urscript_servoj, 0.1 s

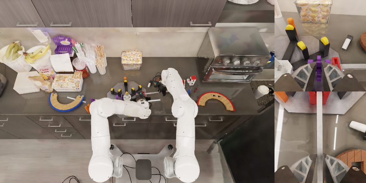R joints -161 85 107 -42 79 -5 63, 593 -137 55, 8 18 -98, 99 12 10, 10. L joints 160 84 -137 -96 -151 -28 57, 567 19 70, 81 10 -57, 12 -99 -1, 8. Camera -111 26 1234, 51 1 -86, 1 -100 -1
servoj([-2.8118, 1.4817, 1.8667, -0.7294, 1.3862, -0.0853, 1.1002]) # right
rq_move(222) # right
servoj([2.7843, 1.4608, -2.3836, -1.6747, -2.6423, -0.4850, 0.9953]) # left
rq_move(230) # left

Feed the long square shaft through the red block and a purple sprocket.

servoj([-2.8088, 1.4820, 1.8652, -0.7372, 1.3884, -0.0870, 1.0981]) # right
rq_move(235) # right
servoj([2.7868, 1.4619, -2.3814, -1.6735, -2.6421, -0.4867, 0.9948]) # left
rq_move(188) # left
